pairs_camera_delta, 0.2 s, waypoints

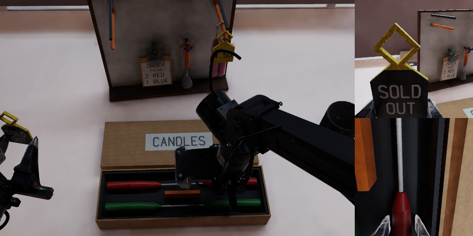R 88 129 736, -10 53 84, -3 -85 53, 26. L -255 39 591, 18 -80 57, 98 14 -11, 43. Camera 721, -1 -58 -82

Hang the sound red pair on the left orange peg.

R: position x=-1 y=+0 z=+1 rotation rx=+0.2 ry=+0.0 rz=+0.2 grip=-1 | L: position x=+0 y=+0 z=+0 rotation rx=-0.1 ry=+0.0 rz=+0.0 grip=-43
